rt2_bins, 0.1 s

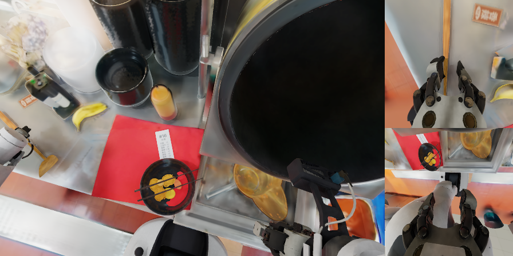R 243 -139 444, 9 21 -97, -1 -98 -21, 62. L 310 728 57, 24 57 -79, 92 -39 0, 28. Camera 256 17 872, 30 9 -95, 27 -96 0

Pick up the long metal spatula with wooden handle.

0 128 128 128 128 128 128 124 128 128 128 128 128 128 192
